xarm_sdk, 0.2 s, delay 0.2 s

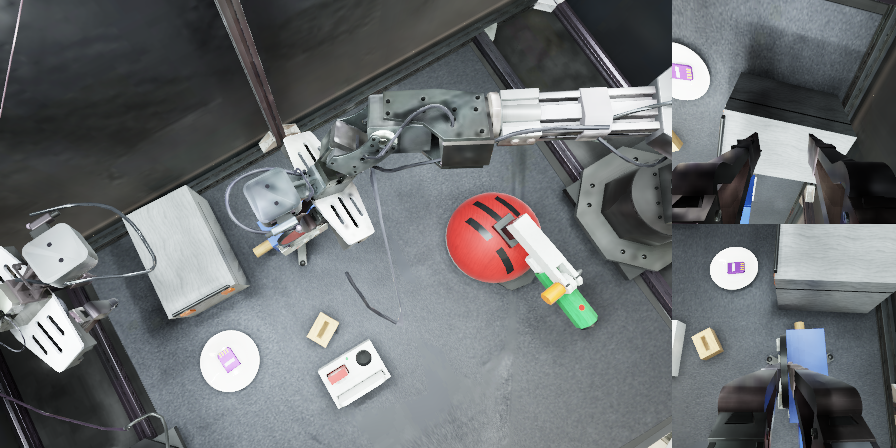R 243 48 174, -3 56 -83, 100 1 -2, 5. L 296 314 192, 5 -25 -97, 98 22 0, 36. Camera 131 52 753, 15 -8 -99, -51 -86 0
right.set_servo_cartesian([243.3, 47.5, 173.6, -178.5, -34.3, 89.9])
right.set_gripper_position(74)
left.set_servo_cartesian([296.5, 313.8, 192.4, -179.9, 14.9, 102.8])
left.set_gripper_position(572)

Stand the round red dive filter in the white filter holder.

right.set_servo_cartesian([243.1, 47.1, 160.1, -178.9, -33.8, 90.3])
right.set_gripper_position(0)
left.set_servo_cartesian([296.4, 313.9, 192.2, -179.8, 14.9, 102.8])
left.set_gripper_position(580)
